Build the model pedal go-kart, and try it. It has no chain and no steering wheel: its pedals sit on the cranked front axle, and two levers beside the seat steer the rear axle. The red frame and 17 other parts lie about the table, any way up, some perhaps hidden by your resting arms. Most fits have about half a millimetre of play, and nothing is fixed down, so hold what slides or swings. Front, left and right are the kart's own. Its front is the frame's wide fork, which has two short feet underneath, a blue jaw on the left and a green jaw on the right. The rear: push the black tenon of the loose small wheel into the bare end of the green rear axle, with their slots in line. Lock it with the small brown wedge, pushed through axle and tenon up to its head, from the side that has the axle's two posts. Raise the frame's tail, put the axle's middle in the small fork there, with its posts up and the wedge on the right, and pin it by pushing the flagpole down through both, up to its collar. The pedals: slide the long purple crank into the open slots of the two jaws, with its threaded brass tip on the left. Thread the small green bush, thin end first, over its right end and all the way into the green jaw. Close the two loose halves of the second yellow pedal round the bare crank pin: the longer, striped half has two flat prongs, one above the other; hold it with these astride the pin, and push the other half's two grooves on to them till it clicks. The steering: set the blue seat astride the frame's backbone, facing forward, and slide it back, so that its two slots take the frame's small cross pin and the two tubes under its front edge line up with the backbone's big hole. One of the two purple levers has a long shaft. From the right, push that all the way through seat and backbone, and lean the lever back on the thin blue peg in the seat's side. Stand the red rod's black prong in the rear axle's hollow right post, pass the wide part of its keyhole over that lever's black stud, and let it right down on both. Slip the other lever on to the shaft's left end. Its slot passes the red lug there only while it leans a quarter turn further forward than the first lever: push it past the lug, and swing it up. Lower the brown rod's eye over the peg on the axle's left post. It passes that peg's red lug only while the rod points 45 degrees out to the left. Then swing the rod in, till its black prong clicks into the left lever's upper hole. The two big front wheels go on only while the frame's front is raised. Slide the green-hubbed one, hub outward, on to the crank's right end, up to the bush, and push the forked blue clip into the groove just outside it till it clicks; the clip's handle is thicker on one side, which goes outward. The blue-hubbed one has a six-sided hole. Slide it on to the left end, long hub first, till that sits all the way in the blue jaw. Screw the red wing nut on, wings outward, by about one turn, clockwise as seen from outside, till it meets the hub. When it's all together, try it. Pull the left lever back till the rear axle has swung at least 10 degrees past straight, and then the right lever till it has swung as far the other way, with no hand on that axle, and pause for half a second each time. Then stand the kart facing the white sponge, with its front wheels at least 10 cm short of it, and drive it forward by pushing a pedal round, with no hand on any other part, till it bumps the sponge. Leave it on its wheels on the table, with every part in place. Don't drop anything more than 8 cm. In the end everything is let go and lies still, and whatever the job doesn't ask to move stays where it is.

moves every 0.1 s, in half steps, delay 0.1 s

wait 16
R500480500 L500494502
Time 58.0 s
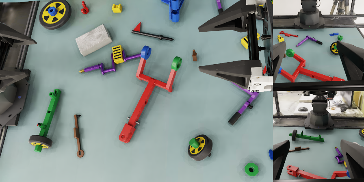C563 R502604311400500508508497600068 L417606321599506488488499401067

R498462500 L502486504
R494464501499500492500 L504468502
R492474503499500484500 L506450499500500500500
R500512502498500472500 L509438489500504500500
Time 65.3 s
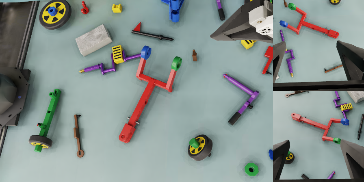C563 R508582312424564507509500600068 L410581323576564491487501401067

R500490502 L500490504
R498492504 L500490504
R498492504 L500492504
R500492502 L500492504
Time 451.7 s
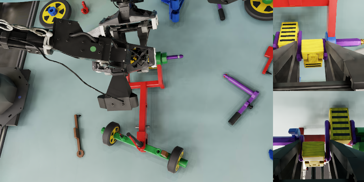C563 R458662346498580440600500496038 L457658338500594535400498504037

R501484514 L501484488
R500480518 L503478486
R500472526 L504468482
R501466534 L508458477
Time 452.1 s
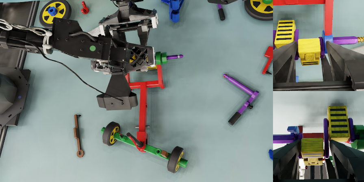C563 R458660346499580440600499496039 L456657338498594535400497503038

R501464540 L510452473
R502462546 L510452471
R503478538 L510464475
R502488528 L508478479
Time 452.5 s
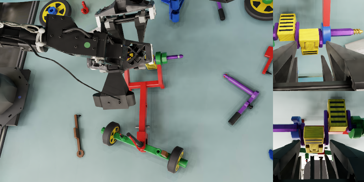C563 R458655349498580440600500497039 L456652337498593535400497503038

R502496520 L507486483
R502498518 L507486483
R502498518 L507490485
R501498516 L507492489
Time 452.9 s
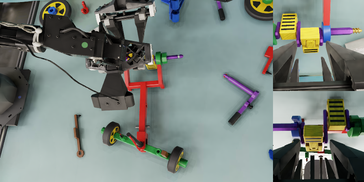C563 R458654349498580440600500497039 L456650336499594535400497503038

R502498518 L505492490
R502498518 L505494490
R501498516 L505494490
R502498518 L503494490
R502498518 L505494490
R502498518 L505494490
R502498518 L505494490
R502498518 L503494490
R501498514 L503494490
R503498510 L503494492
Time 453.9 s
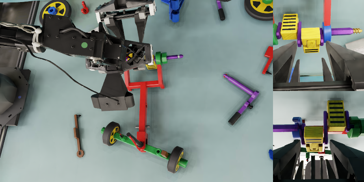C563 R458654351497580440600500496039 L456650335499594535400498504038

R500498504 L503494494
L503496494
L504494496
L503494494
L502496496
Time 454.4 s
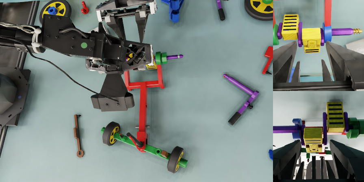C563 R458654352497580440600500495039 L457650335499594535400498504038

L502496496
L502498496
L502498496
L502498496
L502498496
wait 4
R501488508
R502476518
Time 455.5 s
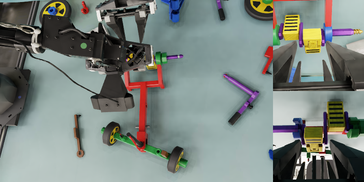C563 R458653352497580440600500495039 L457650335500594534400498504038

R503454516506496505500
R503436512513494513500
R503434506515494513500
R502420496520490518500
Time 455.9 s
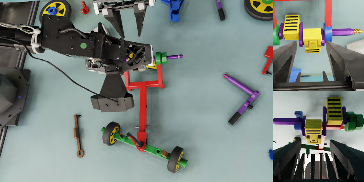C563 R458647354496582443600503497039 L457649335500594534400498504038

R505416486524486520500
R504428482520488518500
R506428473522486518500
R510428471524484518500
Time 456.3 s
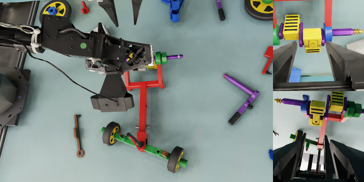C563 R459634354489587453599514503039 L457649334500594534400498504038

R510436475519486516500
R514436473519486516500
R518434472524486518500
R516442477519488514500
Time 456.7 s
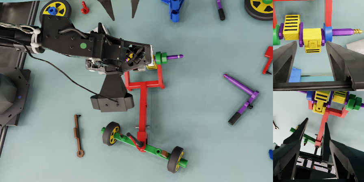C563 R461623351483591463597523512039 L457649334500594534400498504038

R518440470521486516500
R523440468524482518500
R520450472521484514500
R521450468521484514500
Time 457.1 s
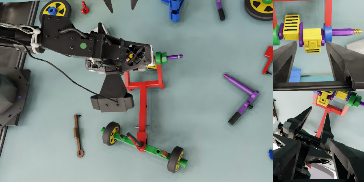C563 R464612347475593473592531523039 L457649334500594534400498504038

R527450468523480516500
R522458472519484514500
R525458468521482514500
R531458463523478516500
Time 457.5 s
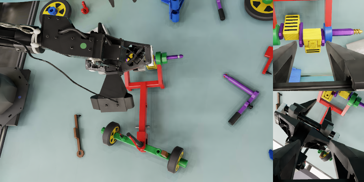C563 R468602342468593482586536535039 L457649334500594534400498504038

R525468468519482512500
R527470466521480514500
R535470463525476514500
R525478470519482510500
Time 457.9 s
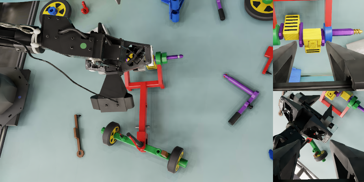C563 R474594337461591490578539549039 L457649334500594534400498504038

R527480468519480512500
R535482465525476514500
R543476458529470516500
R544480454531468515500
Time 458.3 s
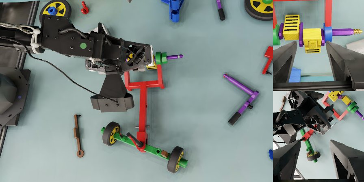C563 R480587331452588498567538564039 L457649334500594534400498504038

R543490458529470514500
R541494462529470514500
R537500467527472512500 L501484494
R535506469525472512500 L503468486498498498500
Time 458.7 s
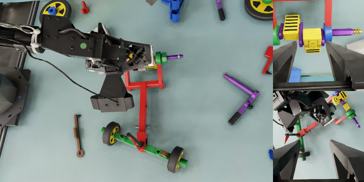C563 R490581324442581504550532581039 L457649334500594534400498504038

R532510471525474510500 L510474477491490491500
R530512475525476508500 L518484472487484483500
R524516478523478506500 L524502472480476478500
R522520480521480506500 L528510474478474474500
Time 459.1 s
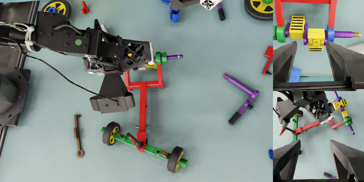C563 R498579319434575507535523591039 L459646331504596529400505497038

R519520484518482504500 L530512477476470474495
R517522485518482504500 L527514482476470476495
R511524487518484502500 L525516486476468478494
R509524487516484503500 L523514490474466478500
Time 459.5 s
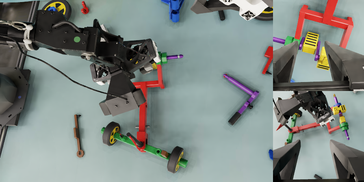C563 R504578316428569508524514596039 L465647325516597517404519480034

R507526489516484501500 L523510488474466480500
R505526492514486501500 L525506488474466480500
R501526492512488499500 L523506490472466480495
R497526492510490499500 L523504492472466480495
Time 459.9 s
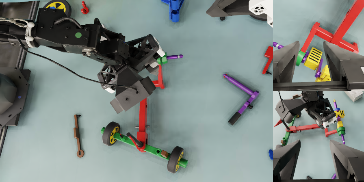C563 R508578314423564509516506598039 L470648321527596506413527459030

R496526494510492497500 L526500494472466480495
R494526495510492495500 L526498496472464480500
R490526497505494494500 L526496498472464482500
R486526499503496494500 L524494500472464482500
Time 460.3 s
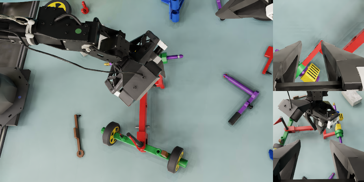C563 R510578313421561509512502599039 L476647319539592496427528438025

R484526501501498494500 L524492502472464482500
R482526502501498492500 L524492504472466482500
R482526502501498492500 L525490508471466484500
R482526502501498492500 L525488510470464482500
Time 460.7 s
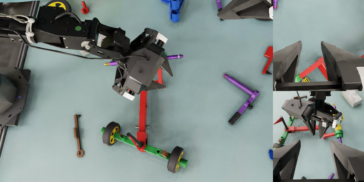C563 R510578313421561509512501599039 L481645317550586490443524421025

R482526502501498492500 L523486514471464484500
R482526502501498492500 L523484514471464484500
R482526502501498492500 L521484516471464484500
R482526502501498492500 L522484520471464484500
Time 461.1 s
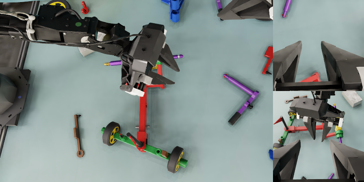C563 R510578313421561509511501599039 L486642318560579486463513408025

R482526502501500492500 L520482522470464482500
R482526502501500492500 L518482525471464484500
R482526500499498492500 L518480527471464484500
R482526500499498492500 L519482531471464484500
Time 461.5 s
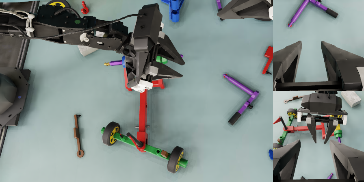C563 R510578313421561509512501599039 L490638319571569486483498402025

R482526502499498492500 L517482533471466484500
R482526504501500492500 L515482537471466484500
R482526506501500492500 L512482541471464484500
R482526506501500492500 L512480541469464485500
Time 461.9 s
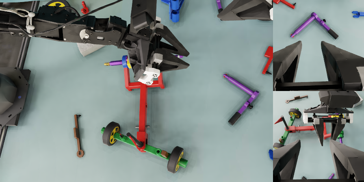C563 R510578313421561508511501599039 L494634323579560489501481402025

R482526504501500492500 L508482542471466484500
R482526504501500492500 L506484542471466486500
R482526504501500492500 L495500537467468495500
R482526502499500492500 L486516527466474503500
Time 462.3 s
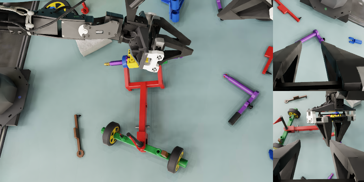C563 R510578313421561509511500599039 L496630328586551494516462409025

R482526502499500492500 L492508529474476498500
R482526502499498492500 L501494538481476492500
R482526502499498492500 L512468549496472482500
R482526504501500492500 L508476542503480486500
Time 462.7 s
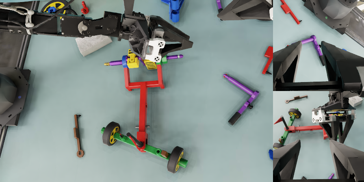C563 R510578312421561508511501599039 L496629331588548498527448419025

R482526506501500492500 L502486528503488494500
R482526504501500492500 L499498512
R482526504501500492500 L497502510
R482526504501500492500 L497502510
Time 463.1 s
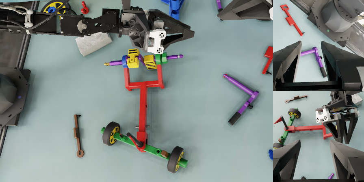C563 R510578313421561509511501599039 L497626334590544504529447420025

R482526502499500492500 L497502508
R482526502499498492500 L497502508
R482526502499498492500 L497502508
R482526502501500492500 L497502508
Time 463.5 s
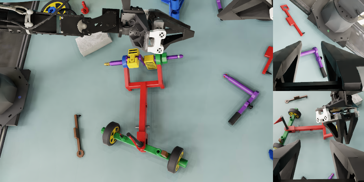C563 R510578313421561508511501599039 L497626334590544504529447421025

R482526504501500492500 L497502508
R482526502501500492500 L497502508
R482526502501498492500 L497504508
R482526502499498492500 L497504508
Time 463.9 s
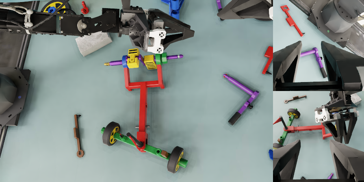C563 R510578313421561509512501599039 L497626335590543504529447420025

R482526502499498492500 L497504508
R482526504501500492500 L497504508
R482526506501500492500 L497504508
R486520503501500494500 L499504506
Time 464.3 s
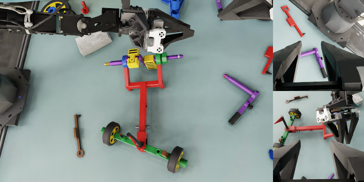C563 R510578313421561508511501599039 L497626335590543504529447420025

R496506500500500498500
R500500498500500500500 L498504502
R494506501 L498504500
R486512501 L498504500
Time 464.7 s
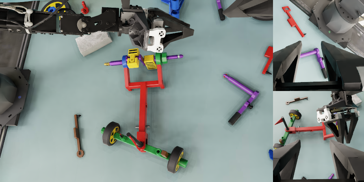C563 R512576312420559508511501599039 L497626335590543505530447420025

R484514501
R482514502
R482514502
R482514502
R482514502
R482514502
R482514502
R482514502
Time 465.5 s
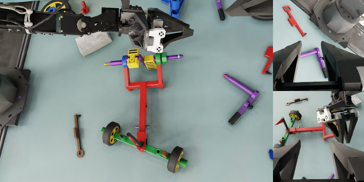C563 R512576312420559509511501599039 L497626335590544505530447420025

R484512501
R490508501
R496504498
hold
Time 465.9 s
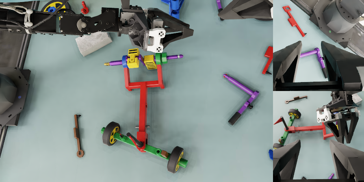C563 R511578313421560509511501599039 L497626335590544505530447420025

hold
hold
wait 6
R492508501498500498500 L499496516494494497500
R484516499498500496500 L499490530487486493500
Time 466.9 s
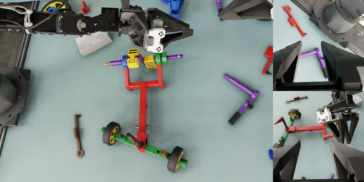C563 R510578312421560508511501599039 L497626336590544505530447421025

R484520503499500494500 L498496542483478491500
R489522507503500492500 L498506548483474491500
R495514506501500494500 L498514548481472492500
R498508504 L496516551479468492500
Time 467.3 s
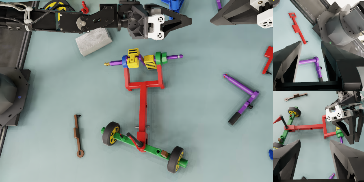C563 R508580313423563508511501599039 L496625342591540512537437432025

R500502504 L495524555479466492500
R502502504 L493532557477464492500
R502502504 L489536559477462492500
R502502504 L487538559475462492500
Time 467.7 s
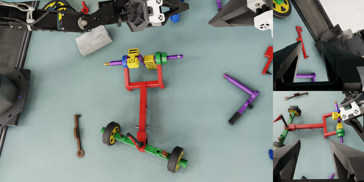C563 R508581313423563508510501599039 L495625351590536525544426449025

R502502504 L485540558475462492500
R502502504 L483538558477464492500
R502502504 L479538556479464490500
R502502504 L477540558479462490500
